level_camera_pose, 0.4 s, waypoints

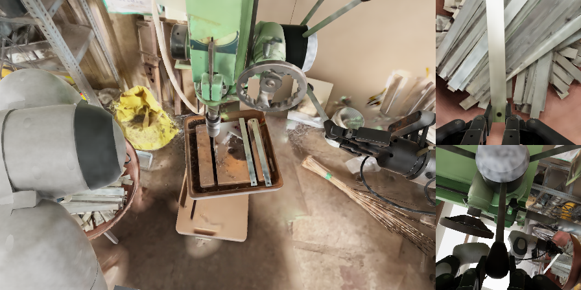R 258 519 313, -93 -7 35, 3 96 27, 32. L -393 882 409, -5 100 -1, -66 -2 75, 20. Camera 1040, 0 88 48, 100 0 0
R565630328407493535503596527032 L402721352495600499434498575020

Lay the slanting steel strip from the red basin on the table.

R565630328407493535503596527000 L402715352498600498434500575000
